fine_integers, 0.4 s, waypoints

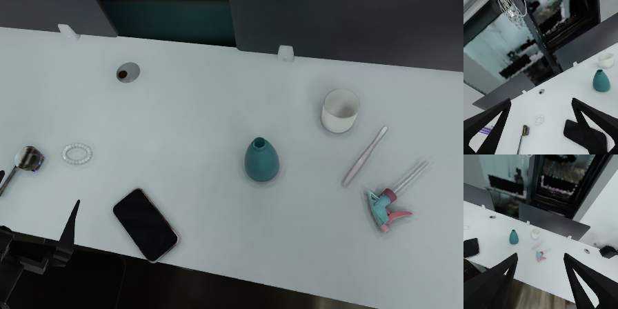R 297 -286 445, 95 11 -29, 18 -96 22, 73. L 429 208 379, 98 -9 -17, -17 -85 -50, 99. Camera 326 -126 830, 37 16 -92, 13 -98 -12
29735,-28644,44489,24252,4327,18322,7345,42903,20778,37923,-21026,6881,-18123,9916

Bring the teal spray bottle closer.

38661,-23681,35316,25714,6790,18199,7500,43771,21533,32476,-15619,12237,-18747,9916
